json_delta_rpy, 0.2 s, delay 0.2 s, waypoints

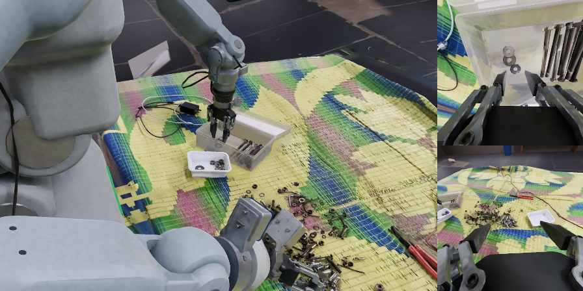R 295 -318 234, 77 24 -59, 29 -96 -2, 101. L 412 308 43, -8 3 -100, 47 -88 -6, 39. Camera -22 -692 809, 32 74 -59, 92 -40 0

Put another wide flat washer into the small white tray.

{"left": {"position": {"x": 0.1, "y": 1.1, "z": -10.8}, "rotation": {"roll": -0.1, "pitch": 0.0, "yaw": -0.2}}}
